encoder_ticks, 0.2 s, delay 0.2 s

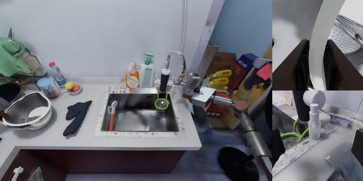R joints -84 67 107 -80 85 56 -72, 755 -339 289, 67 66 -34, 70 -71 2, 72. L joints -90 -44 63 -99 -58 109 -39, 540 705 317, 11 -17 -98, 55 -81 21, 13. Torso joints 542. Base. Camera 151 -2 905, 71 1 -70, 0 -100 -1
1093,2806,3265,1132,3012,2681,1234,72,1019,1551,2769,920,1389,3287,1604,13,542,0,0,2048

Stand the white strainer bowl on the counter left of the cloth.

1093,2806,3265,1132,3012,2681,1234,71,1020,1550,2769,921,1390,3286,1604,0,542,0,0,2048
